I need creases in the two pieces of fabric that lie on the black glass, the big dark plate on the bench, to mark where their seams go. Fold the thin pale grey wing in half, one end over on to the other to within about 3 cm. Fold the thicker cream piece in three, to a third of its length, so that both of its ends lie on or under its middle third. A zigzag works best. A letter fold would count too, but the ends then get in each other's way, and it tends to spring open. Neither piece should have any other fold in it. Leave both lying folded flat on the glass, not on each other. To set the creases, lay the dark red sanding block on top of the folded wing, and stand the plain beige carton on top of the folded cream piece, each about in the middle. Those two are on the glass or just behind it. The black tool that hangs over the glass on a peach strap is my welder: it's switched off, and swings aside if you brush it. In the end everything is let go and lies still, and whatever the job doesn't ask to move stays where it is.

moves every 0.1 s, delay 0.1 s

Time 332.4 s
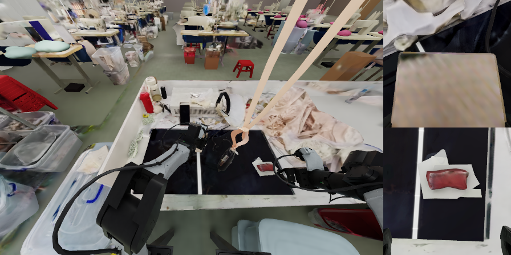C551 R608612285499589545600497507098 L517637342537568563587499451064

L497524496494498504500
L497523496494498503500
L497523496495498503500
L497523496495499503500
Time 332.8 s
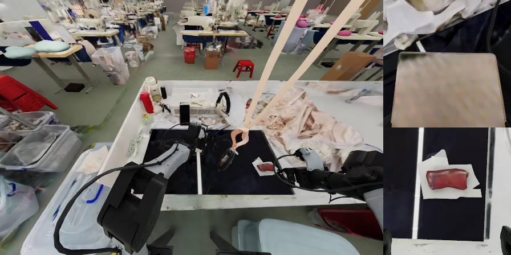C551 R608612285499589545600497507098 L516638342536569563587499451064

L497520496495499503500
L498513496497499502500
L499506498
L500501499
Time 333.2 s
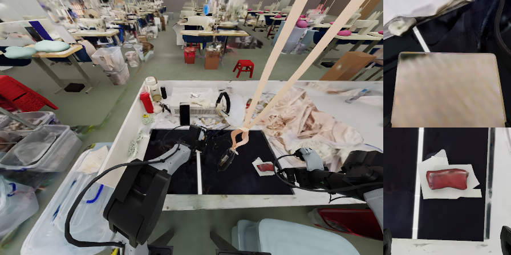C551 R608612285499589545600497507098 L516643341533572561588500452064

hold
hold
hold
L500500500500500500535
L500500500500500500535
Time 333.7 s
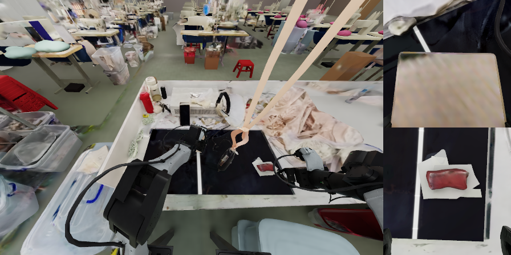C551 R608612285499589545600497507098 L516643341533572561588500452077

L500501499500500500521
hold
hold
L499502498
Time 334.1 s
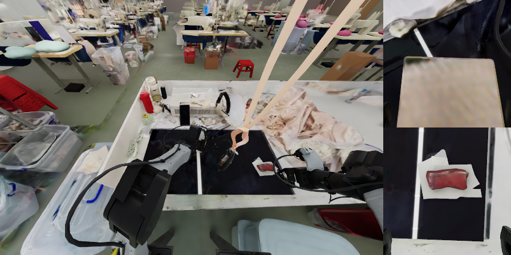C551 R608612285499589545600497507098 L516642342534572561588500452098

L499495498
L499488498
L495468497
L492447496
L474429492
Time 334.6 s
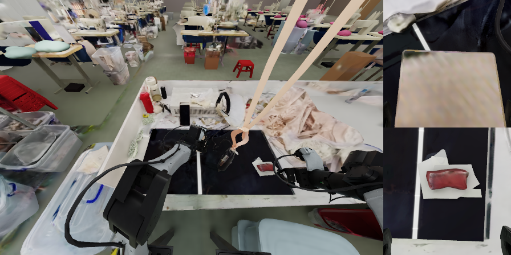C551 R608612285499589545600497507098 L515641340532574559588499452098

L457420488
L441437481
L436459476
L452485475495503502500
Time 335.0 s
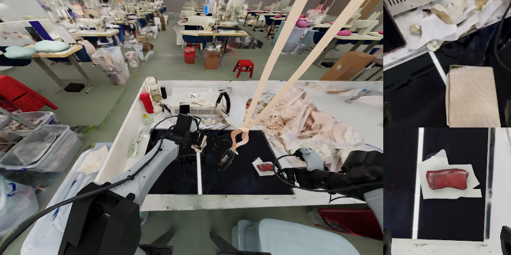C551 R608612285499589545600497507098 L500617339532568566590501456098

L470498476494505502500
L488501483495506501500
L496499486497505500500
L499494491499504499500
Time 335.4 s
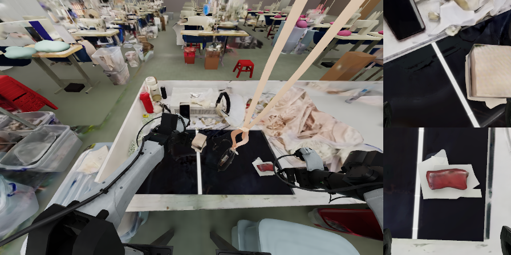C551 R608612285499589545600497507098 L493618335532572561589500454098

L498493493500503499500
L497492493
L497492494
L497493495
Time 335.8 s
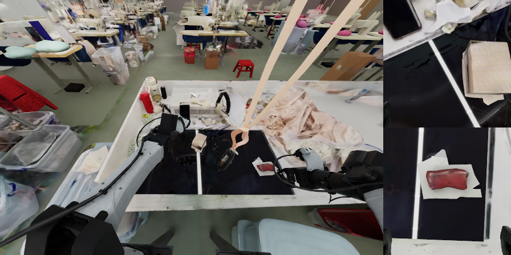C551 R608612285499589545600497507098 L493617334533572561588500453098

L499496497
hold
L500502499
hold
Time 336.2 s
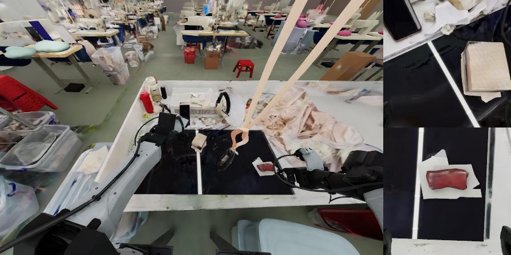C551 R608612285499589545600497507098 L492616334534572561588499452098

hold
hold
hold
hold
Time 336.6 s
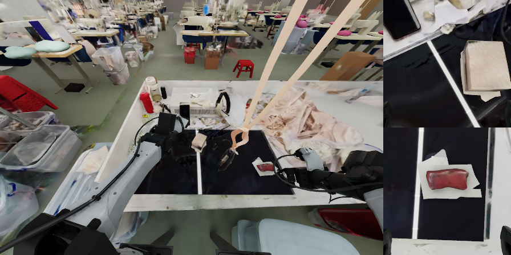C551 R608612285499589545600497507098 L492616333534572561588499452098

hold
hold
hold
hold
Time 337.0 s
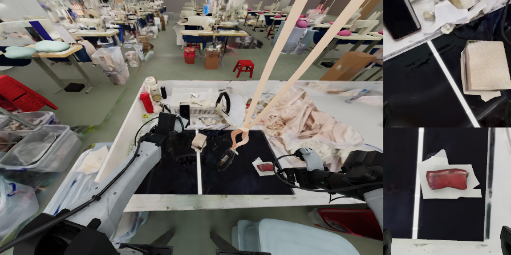C551 R608612285499589545600497507098 L492616333534572561588499452098

hold
hold
hold
hold
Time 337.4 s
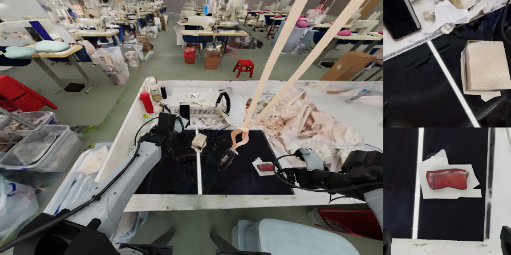C551 R608612285499589545600497507098 L492616333534572561588499452098

done
